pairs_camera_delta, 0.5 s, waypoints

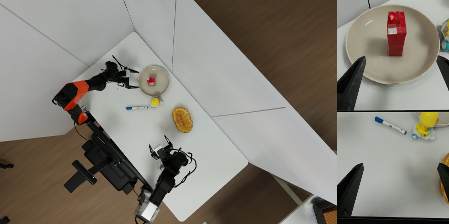R -55 162 895, -45 -68 58, 85 -53 4, 89. L -194 -201 1043, 90 2 44, 2 100 -8, 89. Camera 1130, 0 -7 -100

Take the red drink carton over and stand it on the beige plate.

R: position x=+0 y=+0 z=+0 rotation rx=+0.0 ry=+0.0 rz=-0.1 grip=+1 | L: position x=-3 y=-2 z=-4 rotation rx=+0.6 ry=+0.0 rz=+0.7 grip=+1
